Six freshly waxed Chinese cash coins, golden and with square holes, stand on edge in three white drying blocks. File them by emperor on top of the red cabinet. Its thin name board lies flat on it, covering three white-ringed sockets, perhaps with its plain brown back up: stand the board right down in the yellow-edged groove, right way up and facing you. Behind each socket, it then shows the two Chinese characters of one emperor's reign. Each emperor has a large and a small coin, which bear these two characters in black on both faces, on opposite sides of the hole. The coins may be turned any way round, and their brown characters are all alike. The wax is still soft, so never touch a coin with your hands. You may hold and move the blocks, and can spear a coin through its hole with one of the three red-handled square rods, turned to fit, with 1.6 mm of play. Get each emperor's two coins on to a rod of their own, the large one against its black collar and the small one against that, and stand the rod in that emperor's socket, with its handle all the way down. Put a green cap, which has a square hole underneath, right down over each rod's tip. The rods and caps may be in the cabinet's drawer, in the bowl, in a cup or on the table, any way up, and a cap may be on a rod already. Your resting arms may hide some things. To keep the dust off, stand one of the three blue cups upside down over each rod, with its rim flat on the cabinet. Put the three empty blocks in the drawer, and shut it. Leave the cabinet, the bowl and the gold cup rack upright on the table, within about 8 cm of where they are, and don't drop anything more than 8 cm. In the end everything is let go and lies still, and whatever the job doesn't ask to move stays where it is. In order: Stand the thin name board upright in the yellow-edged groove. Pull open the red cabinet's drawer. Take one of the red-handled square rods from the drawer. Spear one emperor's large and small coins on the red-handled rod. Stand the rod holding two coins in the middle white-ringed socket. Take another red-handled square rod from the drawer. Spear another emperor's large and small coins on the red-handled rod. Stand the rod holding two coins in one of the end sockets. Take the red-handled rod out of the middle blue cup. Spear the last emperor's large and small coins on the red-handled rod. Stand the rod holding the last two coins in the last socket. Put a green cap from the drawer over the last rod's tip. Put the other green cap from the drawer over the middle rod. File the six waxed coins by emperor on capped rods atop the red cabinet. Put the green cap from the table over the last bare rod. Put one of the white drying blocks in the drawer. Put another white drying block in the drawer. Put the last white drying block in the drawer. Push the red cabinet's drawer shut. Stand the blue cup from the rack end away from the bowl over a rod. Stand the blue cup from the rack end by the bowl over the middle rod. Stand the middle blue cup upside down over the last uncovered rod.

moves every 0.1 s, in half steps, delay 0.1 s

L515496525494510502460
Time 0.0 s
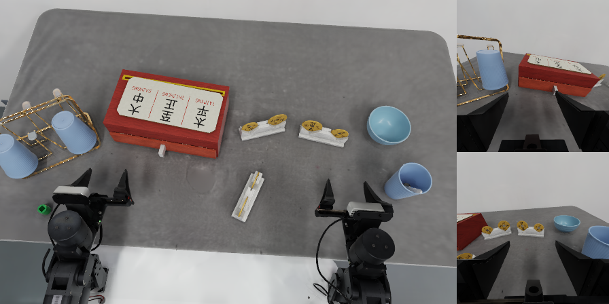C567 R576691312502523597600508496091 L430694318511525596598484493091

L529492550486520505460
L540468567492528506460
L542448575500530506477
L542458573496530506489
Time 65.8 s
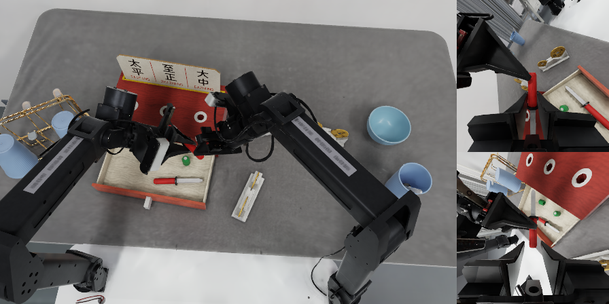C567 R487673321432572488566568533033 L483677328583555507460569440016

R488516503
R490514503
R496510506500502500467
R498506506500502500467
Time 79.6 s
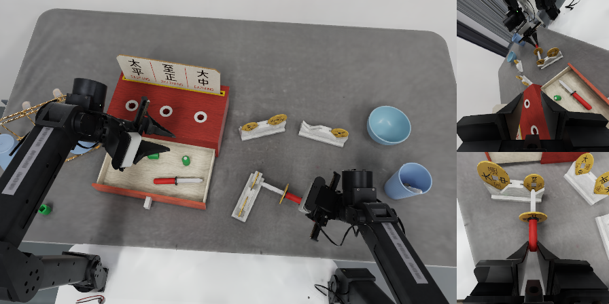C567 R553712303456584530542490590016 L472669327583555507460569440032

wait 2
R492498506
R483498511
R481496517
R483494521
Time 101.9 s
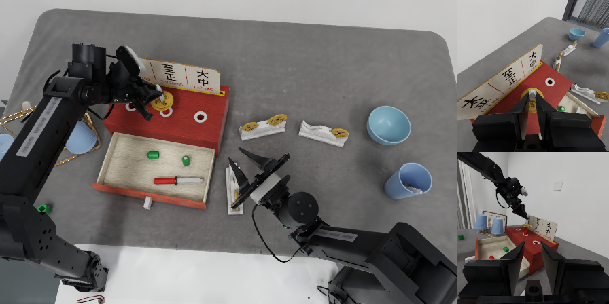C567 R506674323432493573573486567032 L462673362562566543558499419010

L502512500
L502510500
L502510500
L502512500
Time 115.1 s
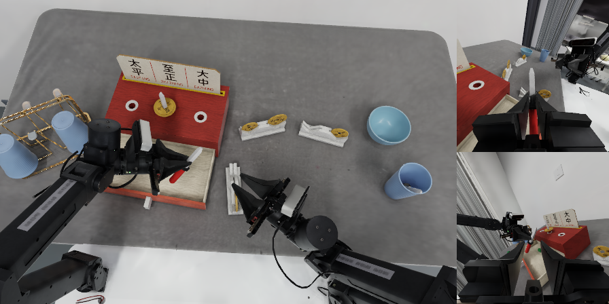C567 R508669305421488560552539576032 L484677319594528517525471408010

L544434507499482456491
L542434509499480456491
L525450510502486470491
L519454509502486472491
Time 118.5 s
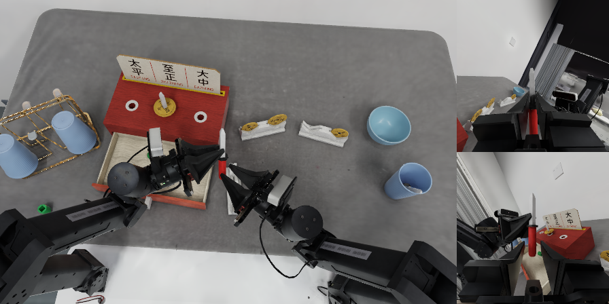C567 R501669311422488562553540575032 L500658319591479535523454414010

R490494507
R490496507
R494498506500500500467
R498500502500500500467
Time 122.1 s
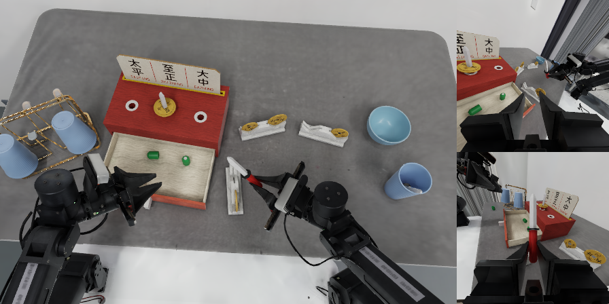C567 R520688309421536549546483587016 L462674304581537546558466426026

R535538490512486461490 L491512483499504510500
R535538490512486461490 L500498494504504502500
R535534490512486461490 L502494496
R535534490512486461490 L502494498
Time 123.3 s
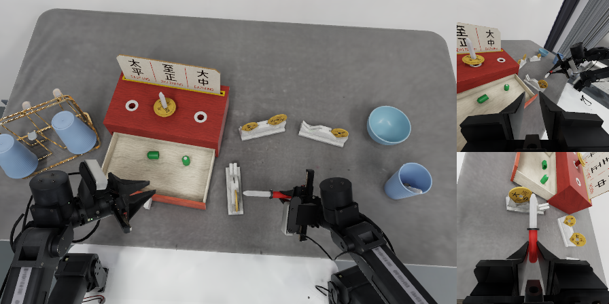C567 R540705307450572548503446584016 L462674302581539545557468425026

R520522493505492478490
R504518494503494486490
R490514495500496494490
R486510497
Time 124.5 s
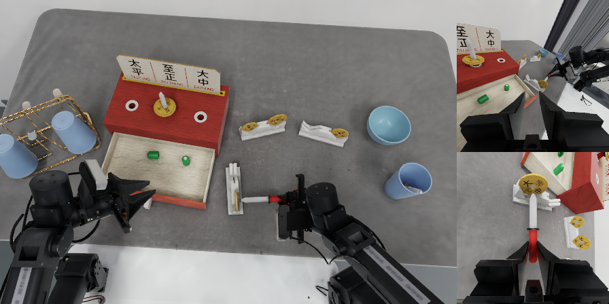C567 R538710306457576548495444583016 L462674302581539545557468424026

hold
hold
hold
hold
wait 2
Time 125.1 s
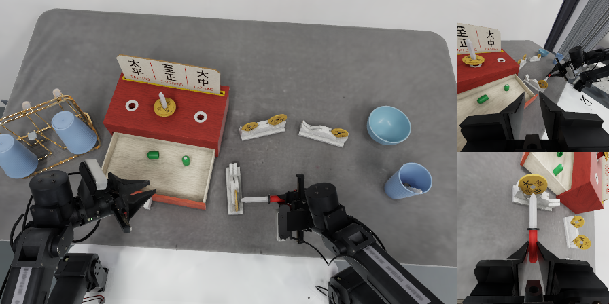C567 R538710305456576548495445583016 L462674302581539545557468424026

hold
hold
R490498497
R480496497
R478496501
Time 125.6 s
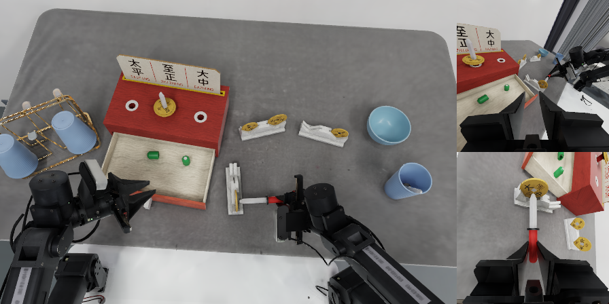C567 R536710304455576547494445583016 L462674302581539545557468425026

R480494505
R478494505
R474494504
R480494503
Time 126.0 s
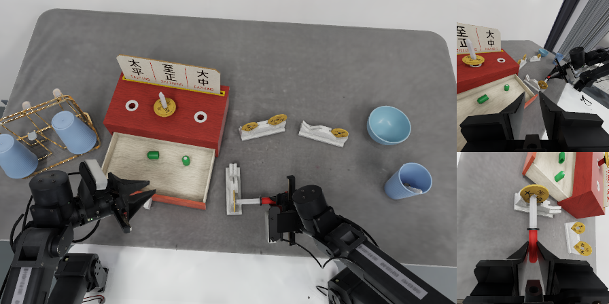C567 R531710304456576548495445583016 L462674302581539545557468425026

R482494503
R484496501
R484496501
R484496503
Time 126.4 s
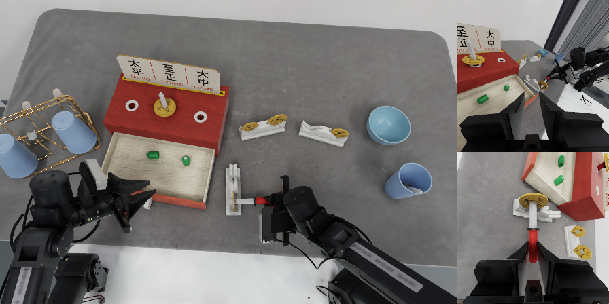C567 R528710304456576548495445583016 L462674302581539545557468425026

R484496503
R486496503
R492496504
R498496504
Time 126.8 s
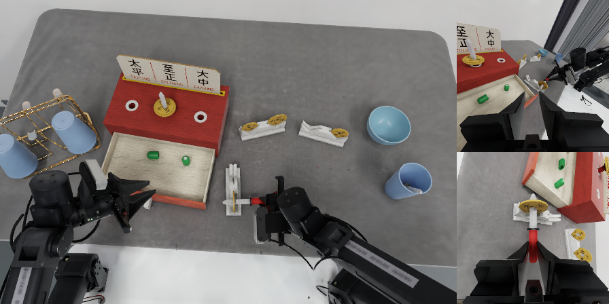C567 R526710304456576548495445583016 L462674302581539545557468425026

R500496504
R500496504
R500496504
R500496504
R500498504
R500498504
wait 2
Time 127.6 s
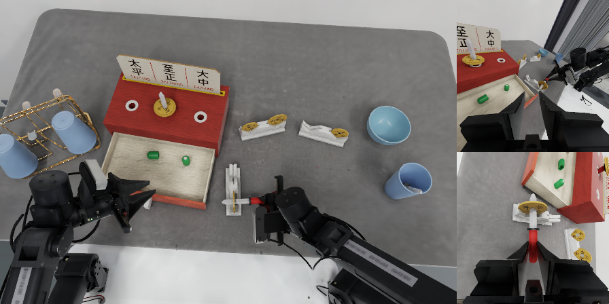C567 R526710304457576548495445583016 L462674302581539545557468425026

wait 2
R500474500502500508490
R500446500501500514490
R502450498498498526490
R504470494494496534490
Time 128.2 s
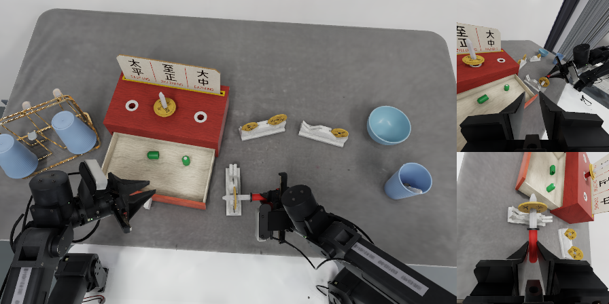C567 R526702306451571551501442582016 L462674302581539545557468425026

R507488490492494538490
R500486492495494542490
R498484494495496544490
R498482496495496544490
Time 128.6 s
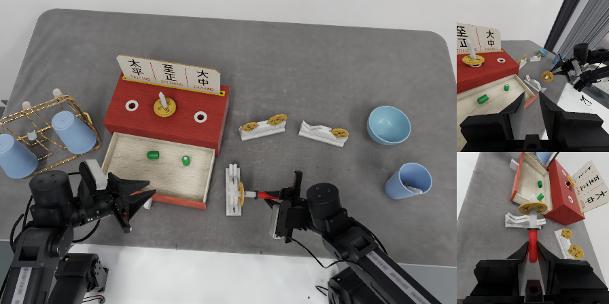C567 R529700305434557548517448584016 L462674302581539545557468425026

R498486500492502536490
R496490504488506529490
R495498510479516521490
R495506514473520514490
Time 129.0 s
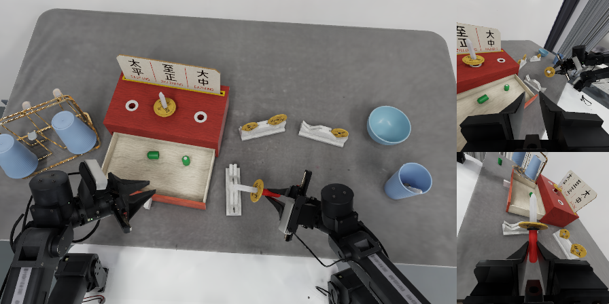C567 R529699307428550549529458586016 L462674302581539545557468425026

R497508518469524510490
R499508522471528508490
R499510520469530508490
R499512520467530508490
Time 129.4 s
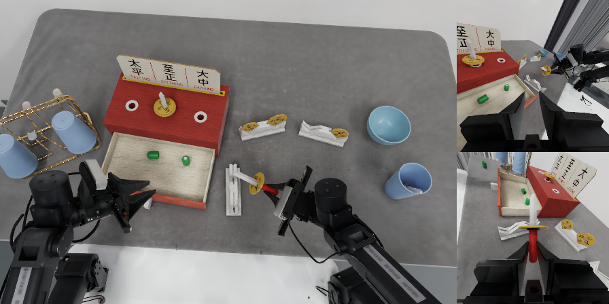C567 R528701311435557551548479585016 L462674302581539545557468425026

R499512520468528506490
R499512518468528506490
R501514518468528506490
R501514518468528506490
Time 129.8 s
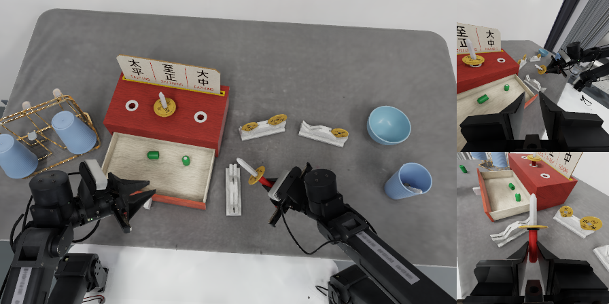C567 R528703315443566549563497577016 L462674302581539545557468425026

R501514518468528506490
R499514516468528506490
R499514516468528506490
R499516516468528506490
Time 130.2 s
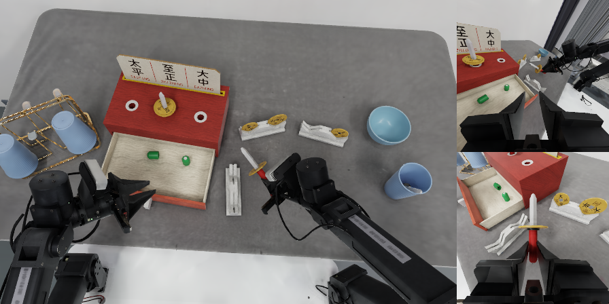C567 R527705319448572546575512566016 L462674302581539545557468425026

R501516516468528506490
R501516516468528504490
R503514518468530504490
R503516516468530504490
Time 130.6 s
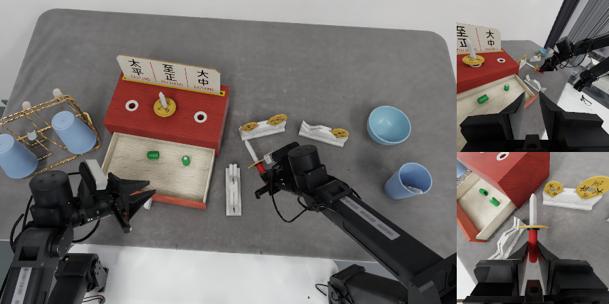C567 R527707323454579540584526547016 L462674302581539545557468425026

R503516516468528504490
R503518516468528504490
R501514516478518503490
R497514512488508501490
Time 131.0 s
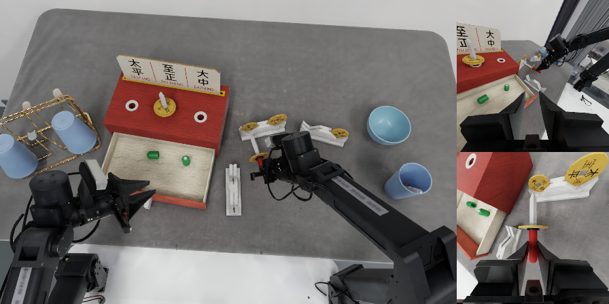C567 R527709327458585533590534527016 L462674302581539545557468425026

R495510510494502502490
R497508510
R497506512
R495508512498500502490
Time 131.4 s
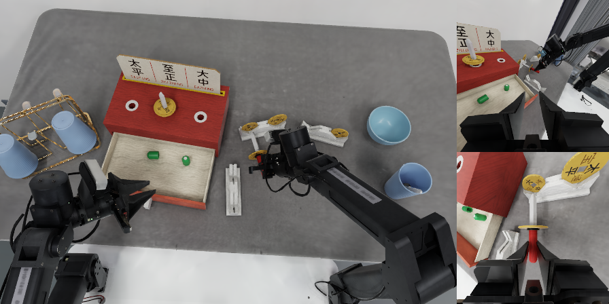C567 R527711329458585532590535524016 L462674302581539545557468425026

R495508512
R498504508
hold
hold
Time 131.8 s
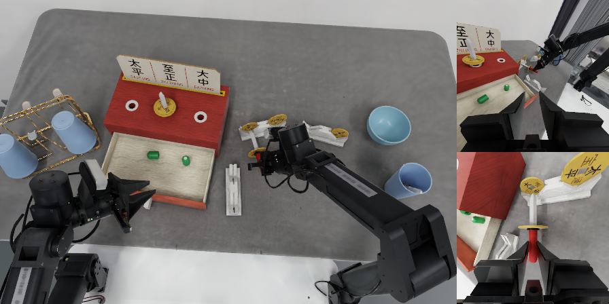C567 R526712331458585531590536524016 L462674302581539545557468425026

hold
hold
hold
hold
hold
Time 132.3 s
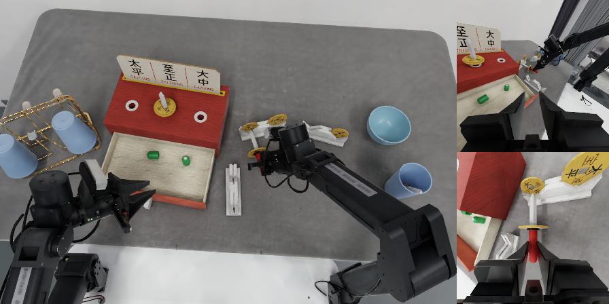C567 R526712331458585531590536524016 L462674302581539545557468425026

R498496498
R498492498
R498492498
R500496498
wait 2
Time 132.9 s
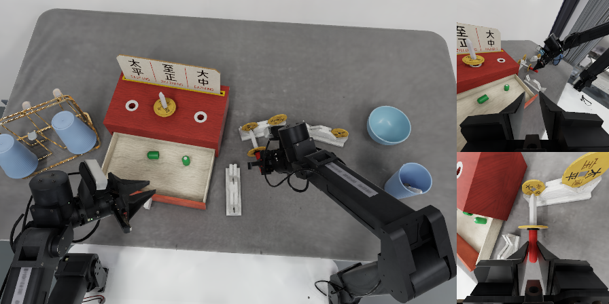C567 R526711331458585531590536524016 L462674302581539545557468425026

hold
hold
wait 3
R497500510
R495498518
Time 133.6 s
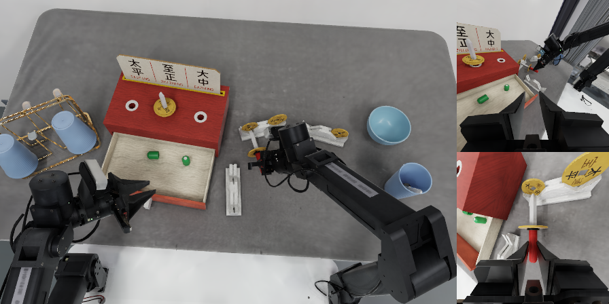C567 R526711331458585531590536524016 L462674302581539545557468425026

R495500522
R497502520
R495502522
R494500526
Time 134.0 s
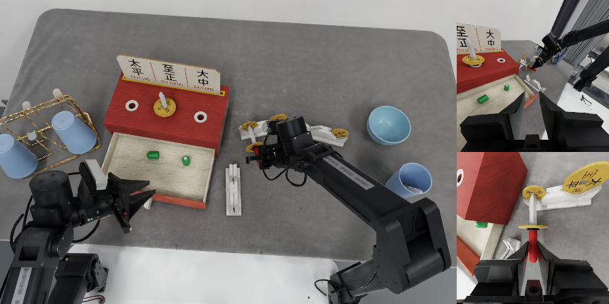C567 R525710335458585530590536523016 L462674302581539545557468425026

R495500522
R495500520
R495500520
R497498520
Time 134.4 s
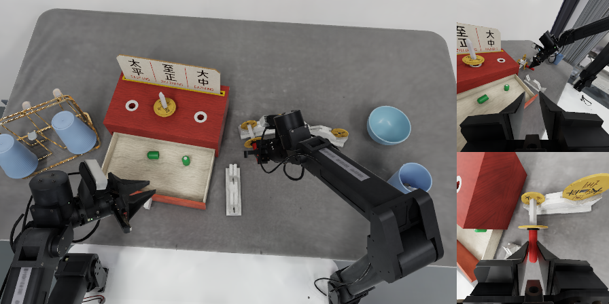C567 R523710339458585530590536523016 L462674302581539545557468425026

R497500518
R497500518
R497502514
R500500508
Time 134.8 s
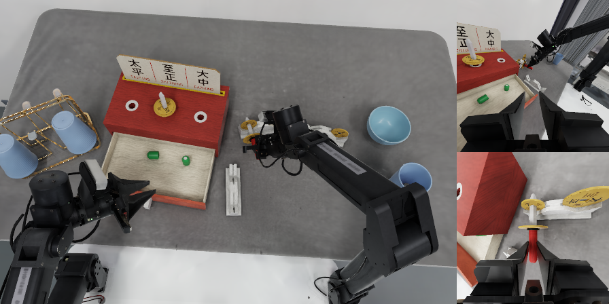C567 R523710342458585531590536523016 L462674302581539545557468425026

hold
hold
hold
hold
R500474502508500502490 L507486516491492509510
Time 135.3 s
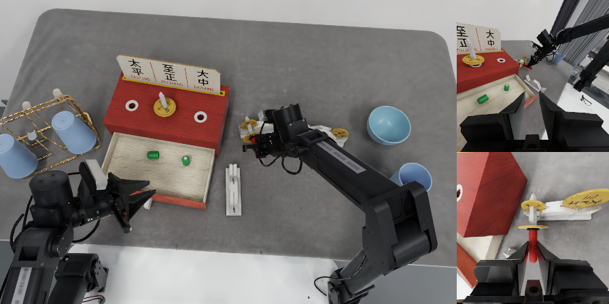C567 R523710342458585531590536524016 L462674302580540544558468425028

R500448500516500503490 L516474535483484519510
R501438490528502506490 L515466549479476523505
R501450478534502508490 L513470549476472525500
R479464477536504508490 L511470547474472524500
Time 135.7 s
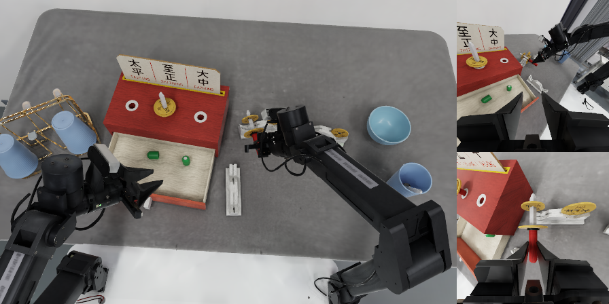C567 R523701338454577544589535530016 L467667310568557546570468436035

R457464487539506510490 L511470547474472524500
R438464492541508513490 L509472545476474525500
R436464496541510513490 L509472543476474525500
R434462496543512513490 L509472543476474527500
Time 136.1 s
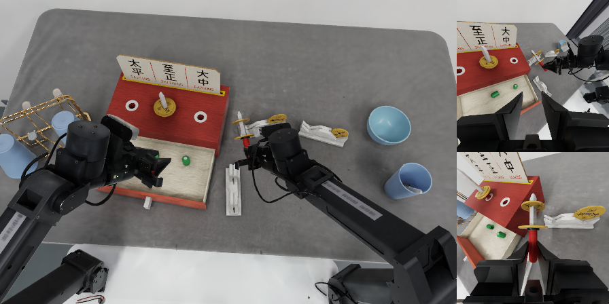C567 R512697335451564559587533536016 L470662318554571545581471449035

R436460496543512513490 L509472543476474527500
R438460498543514513490 L510474541476474527500
R440462496541514515490 L510474539474474526500
R440462494541514515490 L508484537476476525500
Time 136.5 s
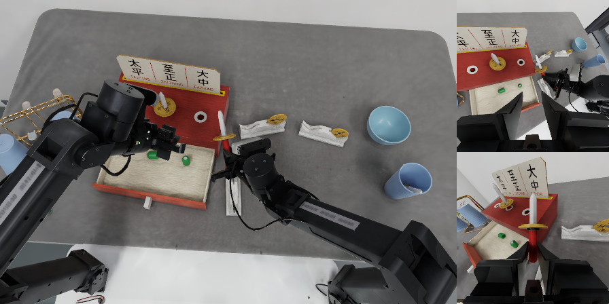C567 R497692332450542576587528541016 L475654327534585539592479466035

R440460492543514515490 L506494534478478525500
R466470498527510510490 L499502518487486517500
R474470498525510510490 L497522512493492510500
R472474498525512510490 L499532514498496506500
